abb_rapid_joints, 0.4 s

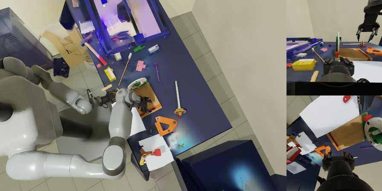R joints 29 66 -88 88 -26 -11 -66, 598 -104 112, 46 -18 -87, 37 93 0, 59. L joints 64 -70 21 -95 -23 -1 -57, 461 76 45, 95 11 -29, 12 -99 0, 27. Camera 461 -308 1344, 9 23 -97, 93 -36 0
T_ROB_R: MoveAbsJ [28.9,65.9,-88.1,87.6,-26.4,-10.6,-65.7], vmax, fine, tool0;
T_ROB_R: g_MoveTo 59.1;
T_ROB_L: MoveAbsJ [64.0,-69.9,21.0,-94.9,-22.5,-1.1,-57.0], vmax, fine, tool0;
T_ROB_L: g_MoveTo 27.3;

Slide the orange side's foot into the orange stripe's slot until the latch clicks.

T_ROB_R: MoveAbsJ [25.5,65.2,-88.6,80.7,-25.2,-10.3,-64.1], vmax, fine, tool0;
T_ROB_R: g_MoveTo 59.3;
T_ROB_L: g_MoveTo 26.1;
